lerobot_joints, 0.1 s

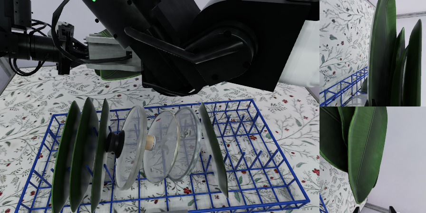R joints 60 113 110 -39 50 -50, 361 -24 299, 91 3 -41, 42 -7 91, 31. L joints -14 121 99 -16 50 -53, 500 142 206, 31 -87 -39, 2 -40 91, 2. Camera 37 -11 486, 69 -1 -73, -6 -100 -3
{"right_j1.pos": 60.3, "right_j2.pos": 112.7, "right_j3.pos": 110.1, "right_j4.pos": -39.0, "right_j5.pos": 50.5, "right_j6.pos": -50.3, "right_grip.pos": 33, "left_j1.pos": -14.2, "left_j2.pos": 120.6, "left_j3.pos": 98.6, "left_j4.pos": -15.7, "left_j5.pos": 50.1, "left_j6.pos": -52.6, "left_grip.pos": 2}

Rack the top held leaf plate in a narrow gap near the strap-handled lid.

{"right_j1.pos": 58.6, "right_j2.pos": 117.4, "right_j3.pos": 110.7, "right_j4.pos": -36.7, "right_j5.pos": 50.4, "right_j6.pos": -51.9, "right_grip.pos": 33, "left_j1.pos": -14.2, "left_j2.pos": 120.6, "left_j3.pos": 98.6, "left_j4.pos": -15.7, "left_j5.pos": 50.1, "left_j6.pos": -52.6, "left_grip.pos": 0}
